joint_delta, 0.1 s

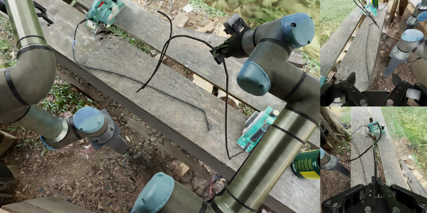R joints 108 -72 52 -75 -60 101, 500 140 497, -8 50 -86, 99 17 0, 8. L joints 166 -86 85 -61 -115 -36, 76 691 344, 30 -53 -79, -87 -49 0, 88. Camera 104 -70 1202, 17 23 -96, 79 -61 0

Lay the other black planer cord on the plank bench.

R500501500499499500493
